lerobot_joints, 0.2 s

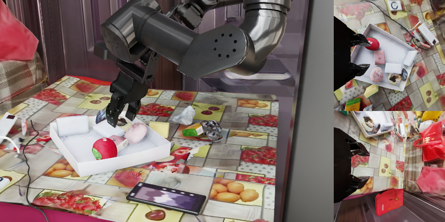R joints 10 -55 22 -118 -67 34 -33, 416 -271 163, 67 9 -74, 14 -99 0, 66. L joints 0 22 -16 -115 54 89 34, 348 155 109, 29 -11 -95, -41 -91 -2, 58. Camera -21 1116 510, 23 -91 -35, -97 -25 1
{"right_j1.pos": 9.9, "right_j2.pos": -54.8, "right_j3.pos": 22.3, "right_j4.pos": -117.9, "right_j5.pos": -67.3, "right_j6.pos": 33.9, "right_j7.pos": -32.5, "right_grip.pos": 61, "left_j1.pos": 0.0, "left_j2.pos": 22.1, "left_j3.pos": -16.5, "left_j4.pos": -114.6, "left_j5.pos": 54.4, "left_j6.pos": 89.0, "left_j7.pos": 33.6, "left_grip.pos": 54}

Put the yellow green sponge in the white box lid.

{"right_j1.pos": 9.9, "right_j2.pos": -54.8, "right_j3.pos": 22.3, "right_j4.pos": -117.9, "right_j5.pos": -67.3, "right_j6.pos": 33.9, "right_j7.pos": -32.5, "right_grip.pos": 62, "left_j1.pos": 8.5, "left_j2.pos": 5.4, "left_j3.pos": -13.7, "left_j4.pos": -114.8, "left_j5.pos": 65.6, "left_j6.pos": 85.5, "left_j7.pos": 64.0, "left_grip.pos": 50}
